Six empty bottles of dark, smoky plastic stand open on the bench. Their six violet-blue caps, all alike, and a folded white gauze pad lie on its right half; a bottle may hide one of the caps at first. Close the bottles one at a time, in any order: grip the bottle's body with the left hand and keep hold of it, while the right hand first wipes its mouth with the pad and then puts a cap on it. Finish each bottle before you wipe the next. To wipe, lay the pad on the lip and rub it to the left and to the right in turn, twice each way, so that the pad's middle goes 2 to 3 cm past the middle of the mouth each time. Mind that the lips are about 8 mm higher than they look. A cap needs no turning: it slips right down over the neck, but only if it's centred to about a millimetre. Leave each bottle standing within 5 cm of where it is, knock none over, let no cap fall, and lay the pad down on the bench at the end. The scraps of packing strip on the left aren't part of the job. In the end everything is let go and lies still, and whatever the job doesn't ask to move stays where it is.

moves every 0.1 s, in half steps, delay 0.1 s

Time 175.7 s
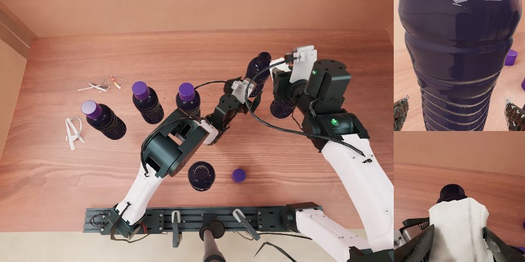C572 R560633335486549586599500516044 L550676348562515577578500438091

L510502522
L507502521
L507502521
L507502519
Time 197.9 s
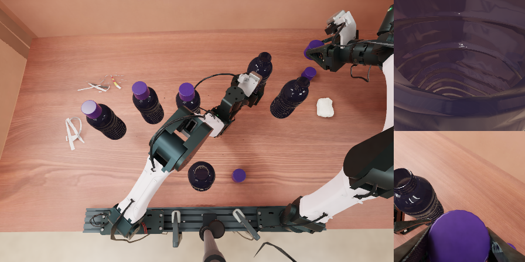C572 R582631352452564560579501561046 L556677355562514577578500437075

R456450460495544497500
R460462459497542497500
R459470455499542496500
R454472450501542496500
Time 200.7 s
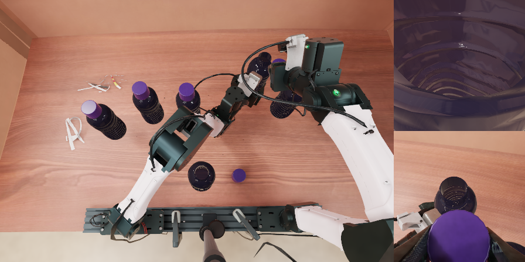C572 R559635338488566574599500516046 L556677355562514577578500437075

R502488499
R499488498
R499490498
R499492498
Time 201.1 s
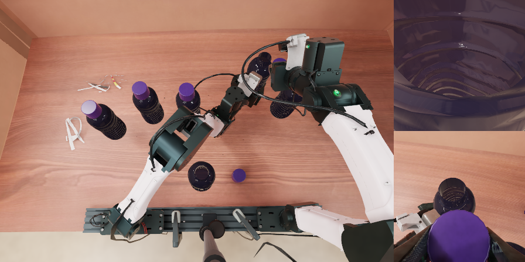C572 R559634338488565575599500516046 L556677355562514577578500437075

hold
hold
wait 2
R497500505513500503500
R496500507526500504500
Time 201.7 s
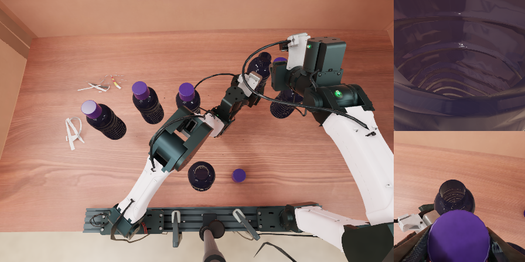C572 R559631340488561578599500516046 L556677355562514577578500437075

R494522502528500505500
R491552498522498505500
R487568507513498503500
R485570512505498503500
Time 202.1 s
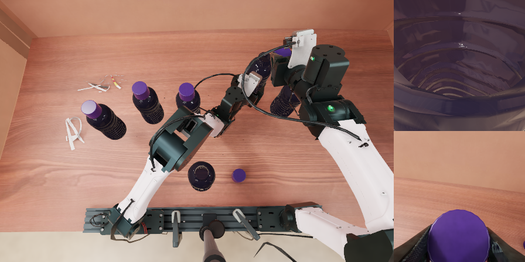C572 R558627344486538591599499516046 L556677355562514577578500437075

R482568519
R485576521485500500500
R489576520483502498500
R490560519487502497500
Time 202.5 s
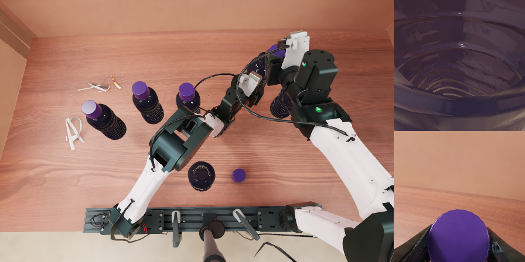C572 R555631347484536592599500517046 L556677355562514577578500437075

R494546518489502499500
R495538520491502498500
R495528522493502498500
R495524522
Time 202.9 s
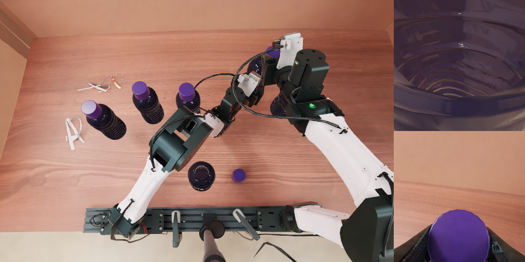C572 R555634350485538591599500516046 L556677355562514577578500437075

R496524518
R499526513
R498526509
R498526507
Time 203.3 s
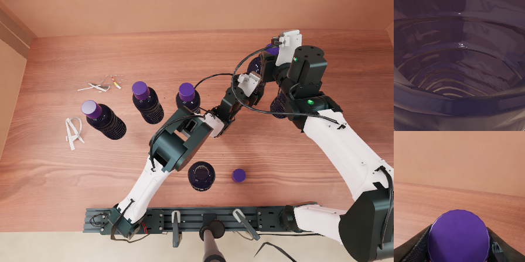C572 R554634351485538591599500516046 L556677355562514577578500437075

R498526507
R498526507
R499522504
R499512502
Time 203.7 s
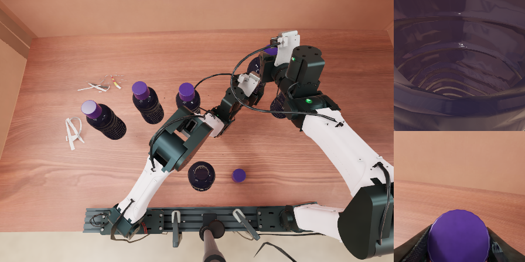C572 R554636352486540591599500516046 L556677355562514577578500437075

R500504500
hold
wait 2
R498504509
R498504515
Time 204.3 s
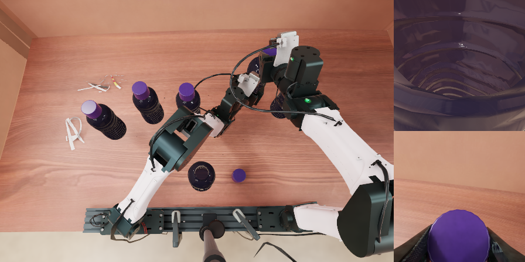C572 R554637352486540590599500516046 L556677355562514577578500437075

R498504517
R497502513
R498502509498498501500
R500506506496500499500
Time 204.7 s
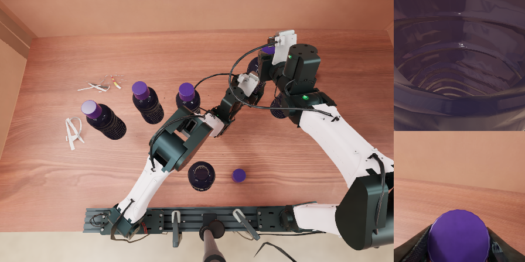C572 R554638354486541590599500516046 L555677355562514577578499437075

R502510506487500497500
R503514503481500497500
R503518503474500496500
R502522501472500495500
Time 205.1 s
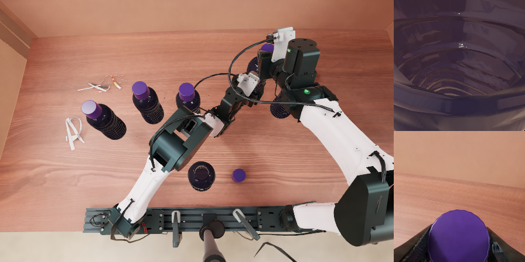C572 R553639354486550586599500516046 L555677355563514577578499437075

R502522501474500496500
R502522501477500498500
R502518501483500498500
R502518499489500499500
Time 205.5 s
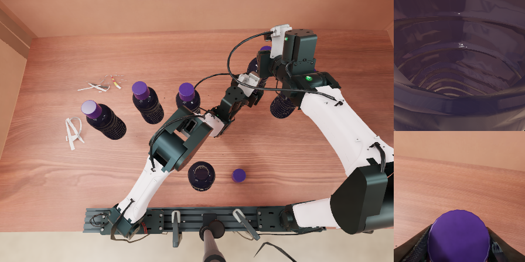C572 R554642355488561579599499516046 L556677355563514577577500437075

R502518499494498500500
R501522498494498500500
R501526498492498500500
R501526498492500500500
R501526498492500500500
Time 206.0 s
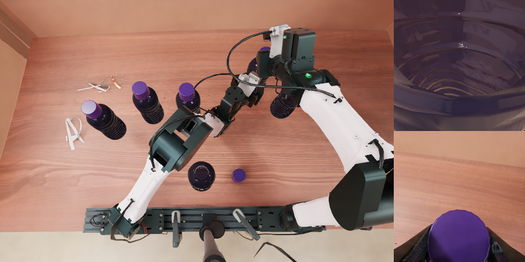C572 R554643355488562577599499516046 L556677355563514577577500437075

R501522498494500500500
R501514498
R501512498
R501512498
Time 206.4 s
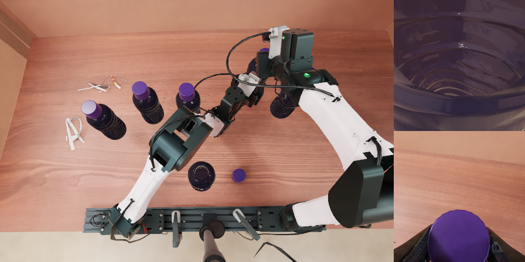C572 R554645355488563576599499516046 L555677355563514577577500437075

R501510498
R501504498
R501504498
R503504497
R503504497
R503504497
R503504497
R501504498
R501504498
R501504498
R499504498
R499500496498498501540
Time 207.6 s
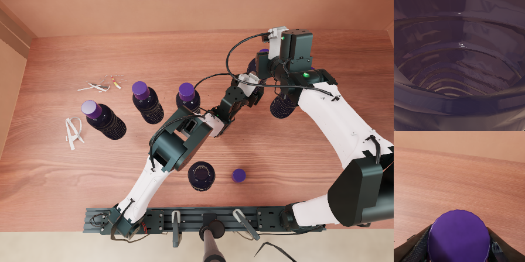C572 R554646355488564576599499516046 L555677355563514577577500437075

R499498498498498501540
R499492502502498499526
R499488504504500501507
R499488504
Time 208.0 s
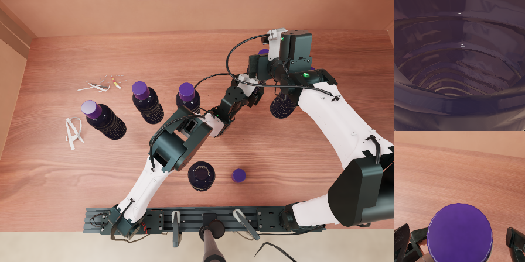C572 R554647354488566574599499516091 L555677355563514577577500437075

R499488504
R499488504
R499488504
R499490504
R499490504
R499492502
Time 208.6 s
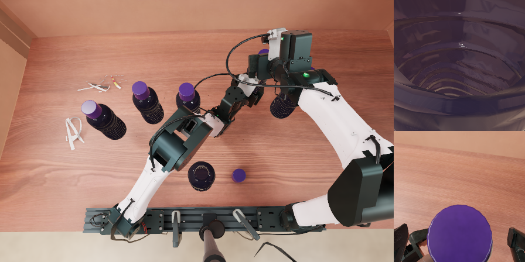C572 R554646354488565575599499516091 L555677355563514577577500437075

R501494502
R501494502
R501494502
R500494500
R500494500
R500494500
R500494500
R500494500
R500496500
R500496500
R503482479 L500496500500500500517
R507466457 L500494500500500500517
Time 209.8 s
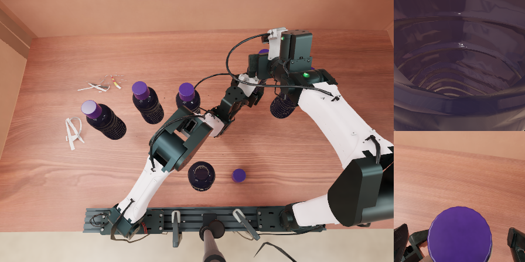C572 R554646354488565575599499516091 L555678355562515577578500437081

R511454433 L499478496503500497510
R512460420 L500464492507502494500
R514476418494500500500 L499452488508502492500
R510500444491500498500 L500448492508502492500
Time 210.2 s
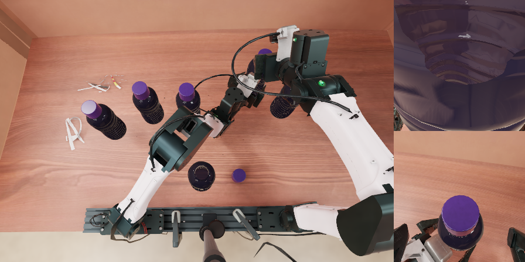C572 R555633344488562578599499516091 L554680355561517578579501438091

R509504448491500498500 L496442485508504492500
R512508443489500499500 L494430479510504489500
R530500432494502500500 L492416471513504486500
R546490432500504500500 L492396469516504483500
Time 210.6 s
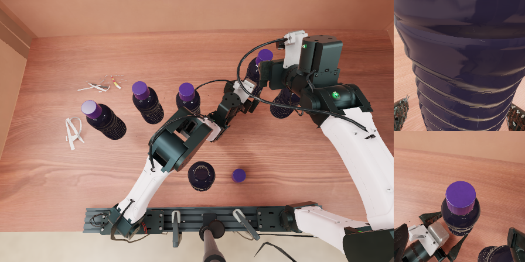C572 R557629336488562578599500516091 L550686351559522578579501439091

R541502450 L500392477516506483500
R540516456495500497500 L499396471516506483500
R545526457493500498500 L490400461516506483500
R559532449495502497500 L487404458515506486500
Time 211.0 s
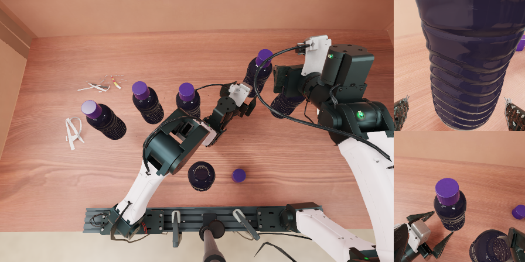C572 R565624329491558581599500511091 L546683347559521578580501440091

R564526446499502498500 L492404461513506486500
R552530453498500499500 L501402471515508486500
R550542460496500499500 L510396483511508487500
R553554464496500499500 L515392494508510490500
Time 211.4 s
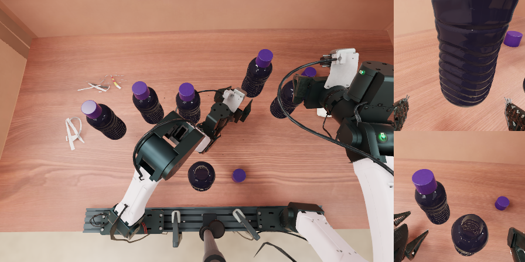C572 R578623321496555583600500505091 L541680341558522578580501440091

R563562463496502501500 L516386498504512493500
R537548474 L516392500509510487500
R534554479496498501500 L520390505509512487500
R541560483498500501500 L522398507506512490500
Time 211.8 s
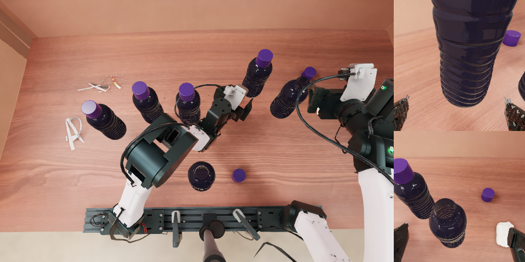C572 R587627317500554584600500500091 L540677340558528577580502439091

R558574479496504501500 L526388512504514491500
R535562485494500502500 L528374520512512484500
R531566492494498502500 L530362519516512481500
R537574501496500501500 L528368511512512484500
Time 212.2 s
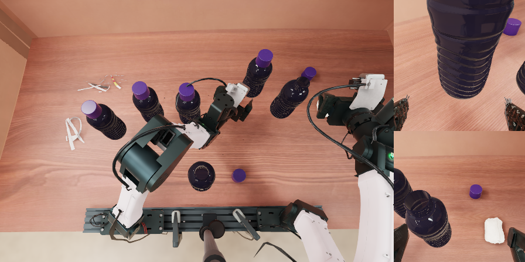C572 R597632315505550586600499495091 L540676340557538573578501438091

R553592499493504504500 L528370505509512487500
R532584496487502505500 L529370509514510484500
R527584501489500505500 L531372492518512481500
R532584510493502504500 L532386473516514483500
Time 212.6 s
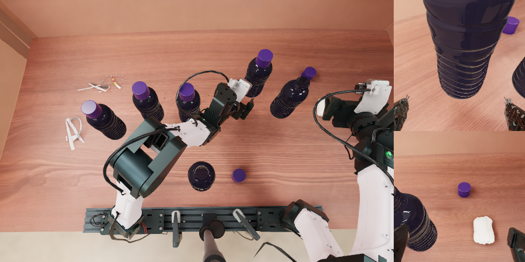C572 R605639317509549587600498490091 L540672339557542571578501437091

R537598507491504506500 L527398462512514484500
R533610508487504507500 L534414454511520487500
R530608511489504507500 L536428456508526490500
R522600507489504507500 L534434464508526490500
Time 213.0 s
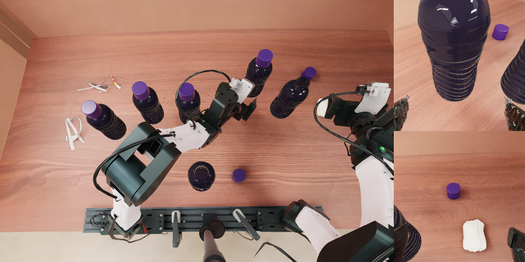C572 R613649321513547587599497486091 L542668335559542568575501434091

R519604503490506509500 L538432463507530488500
R522606507492508508500 L543432460509534487500
R516598500488506509500 L542430464509530487500
R516606498487508512500 L544434462509532487500
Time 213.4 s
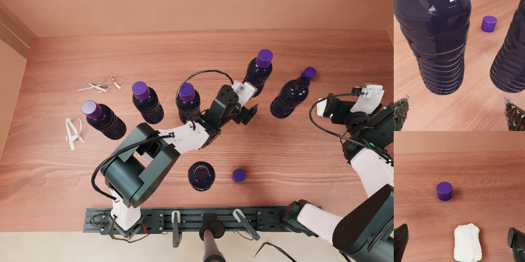C572 R617658325515546588599497485091 L543669332564545563570500429091

R522602505492510508500 L547436459509534485500
R515594496490508509500 L543432466511530485500
R511606493486508510500 L543436468511530485500
R513602503491508506500 L546442469511530485500
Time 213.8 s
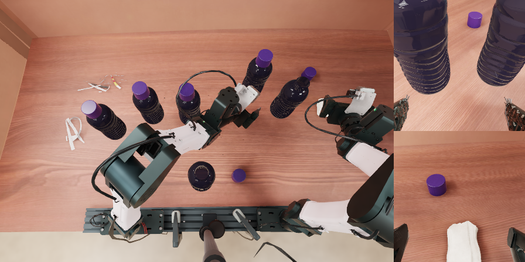C572 R621668328517544588598498482091 L546670328570545555562499422091

R508598500490508509500 L542442472511528485500
R501594496486506510500 L546452471511526485500
R500576500489504507500 L552458470511528485500
R497572503489504507500 L555470465510526483500
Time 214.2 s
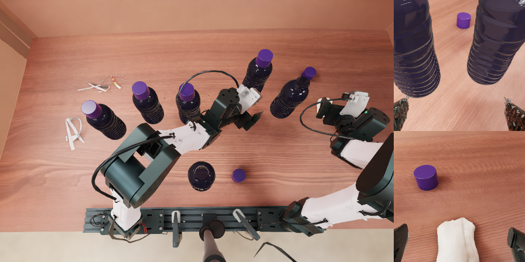C572 R624677330519545588598499480091 L549669326574544551557499418091

R495566505491502506500 L556482461510524483500
R495544505495502503500 L557490466510522483500
R495530503495500503500 L552496470507518486500
R492522502495500503500 L545496476505516486500
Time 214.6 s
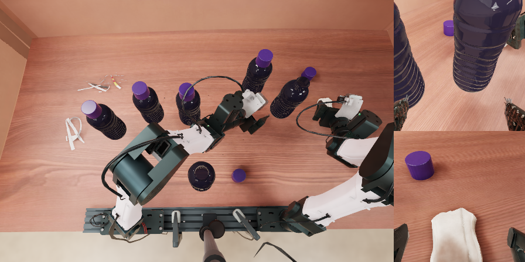C572 R624684331519547586598500478091 L555672323579539547551500414091

R492520502 L544484486507514486500
R492522502495500503500 L542472493508512483500
R492522502494500502500 L543466497508512483500
R494518500 L545456499508512483500
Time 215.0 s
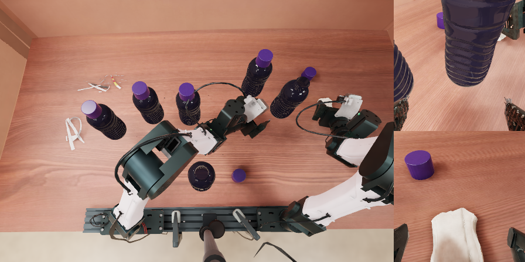C572 R624685331518547586598500479091 L557678322580539546550500414091

R498510499 L548448502510510481500
R499506498 L549446504510510481500
R499506498 L546450502510510481500
R498504499 L540448502508510481500
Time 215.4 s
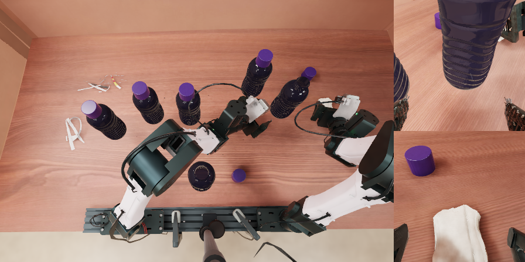C572 R623686331519548586598500479091 L559679323580538546550500413091

L537446499508510483500
L534442497508510483500
L534442497508510483500
L534442497508510483500
L534442497508510483500
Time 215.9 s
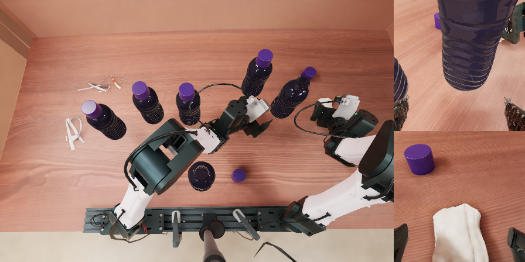C572 R623686331519549585598500479091 L560678323581536546550500413091

L528454495507508486500
L517472494502506491500
L507484496
L504488499
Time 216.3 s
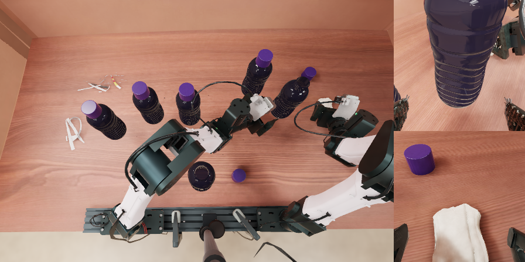C572 R623686331519549585598500479091 L563673323584531544547499412091

L501490502
L501490502
L501492502
L499492502
L499492502
L501494502
L499494502
L499494502
L499494502
L499494502
L498494501
L499494502
L498496501
L500494500
L498496501
R499510504500494500495 L512494505503500497500
R497520511500486500495 L523496510505500495500
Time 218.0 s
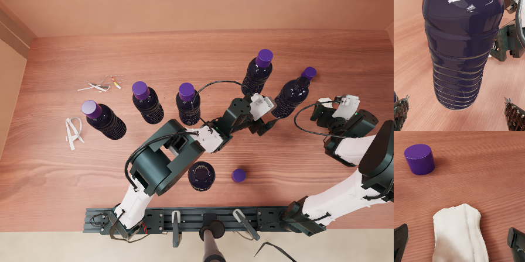C572 R623686331519549585598500479090 L564673322585530543546499411091

R500530515501488502492 L531502515505500495500
R504526522502490501492 L532524512501500496500
R510512524504494499492 L529552509498500501500
R512506522506496498492 L526574506495500503500
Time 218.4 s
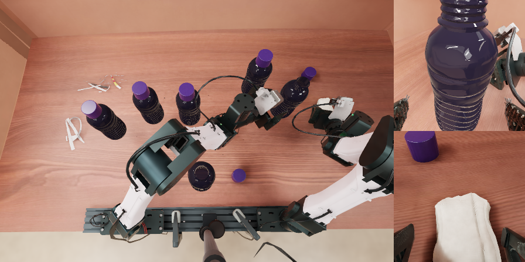C572 R622692332515551585598501483079 L569665326587521545546501411091

R509498518506496498492 L526574506493500504500
R508496514506498498492 L525564508495500503500
R506492515506498498492 L525558508
R505494513504498501492 L523558509496498501500
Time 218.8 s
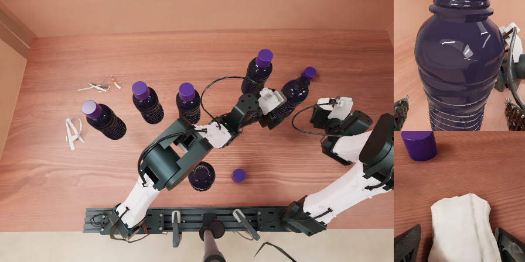C572 R623693333515550585599500483065 L573667328588519544545501411091

R505496513504498501492 L522562507
R505496513504496501492 L520568505493498504500
R504496509502498501492 L518566506493498504500
R503496505502498501492 L519562508495498503500
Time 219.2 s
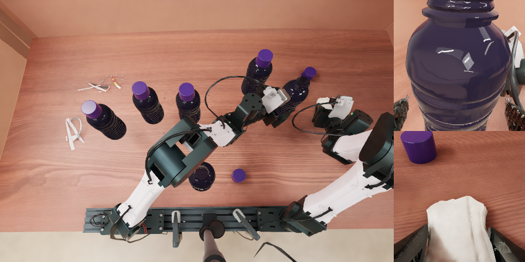C572 R623693334514549586599500484052 L577668329588517544545501410091

R502496501502500499492 L518562506495498503500
R502500499500500500492 L516562504495498505500
R504500499500500500492 L515564502495498505500
R504500499500500500492 L514562505495498505500
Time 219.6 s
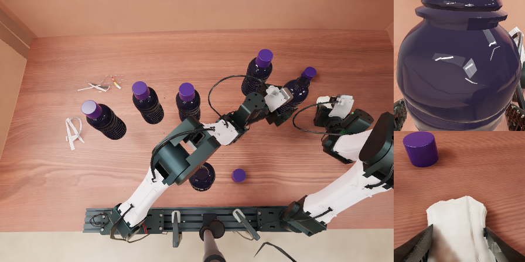C572 R623692334513549586599500485045 L579668330589514544545501410091

R502478499500500500495 L512564505493498506500
R499456498500500500495 L511566503493498506500
R498422499501500498506 L508566500493498506500
R499392502507500494500 L503568497491498506500
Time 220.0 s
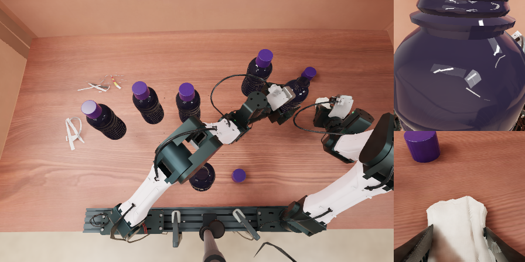C572 R622692333512552584599503485045 L581668332589513544545501410091

R501388502509500494500 L501566496492498508500
R493394496509500494500 L501562498494498508500
R483398490507500494500 L501562498494498508500
R479400489507500494500 L501562498494498508500
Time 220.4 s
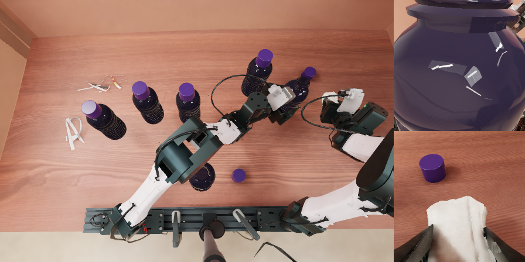C572 R621678332512552585599502485045 L581669332589513544545501411091

R469402485507500494500 L499556496494498508500
R464408480505500495500 L499534496
R465412478 L498510501
R465414476 L498502501
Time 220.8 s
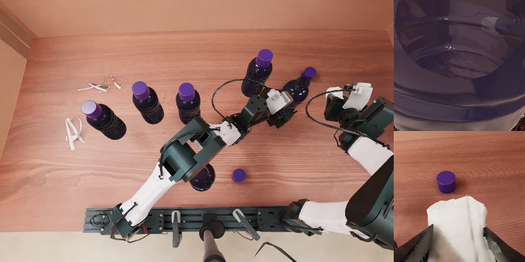C572 R615663329510551585599501487045 L582676331588517545545500411091

R464416472503502497500
R464416472
R464410474507502496500
R464408472509502496500
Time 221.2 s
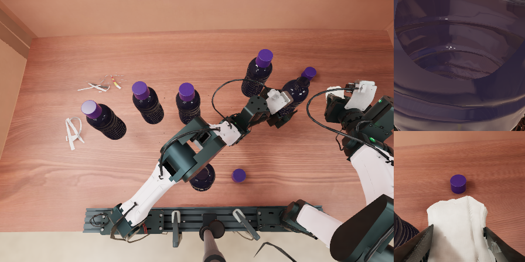C572 R609653324509552585599502488045 L582676331588517545545500411091

R463410470507502496500
R461410469507502496500
R460412467509502494500
R460414465509502494500
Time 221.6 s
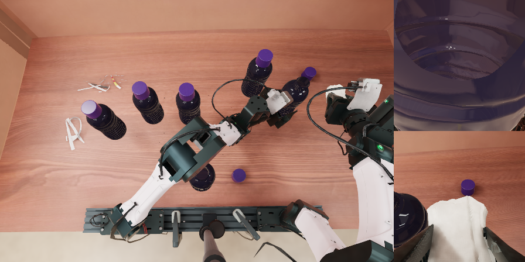C572 R602643319507552585599502490045 L582676331588517545545500411091

R457418464509502496500
R457418462507502496500
R454422460507502496500
R450438468507500496500
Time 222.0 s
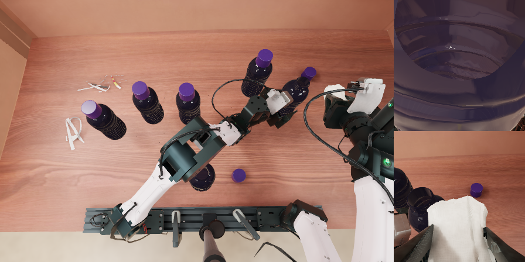C572 R592630312505551586600501494045 L582676331588517545545500411091

R450458474505502497500
R460476480
R479496491504508499500
R494506500504510499500
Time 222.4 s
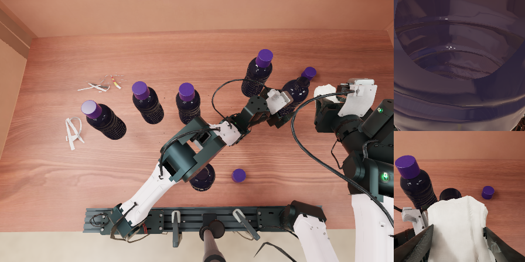C572 R584626309502550587600500497045 L582676331588517545545500411091

R499520502502508499500
R500534500498508501500
R501534496496506501500
R501532496496506501500
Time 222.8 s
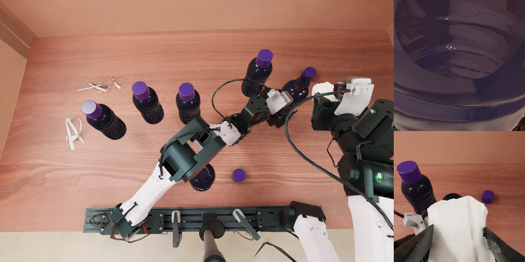C572 R583627311503547588600500496045 L582676331588517545545500411091

R499532498496506501500
R498536499496506501500
R498538499496506499500
R499536498496506499500
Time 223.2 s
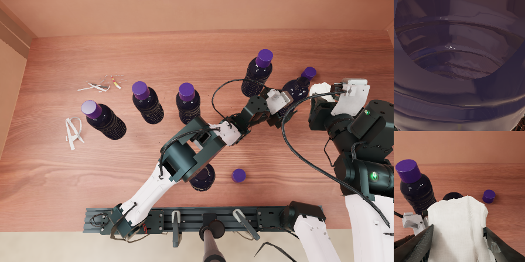C572 R582629312504547588600500496045 L582676331588517545545500411091

R501530496496506499500
R503524495496504501500
R502522493496504501500
R502522493496504501500
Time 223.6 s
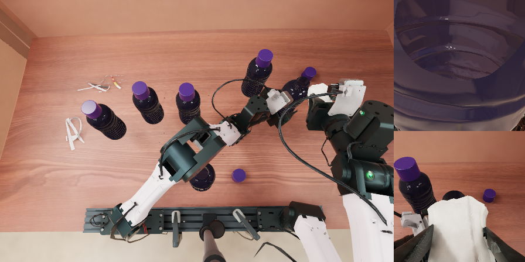C572 R582630312504547588600500495044 L582676331588517545545500411091

R502522493496504501500
R503516495
R501506496
hold
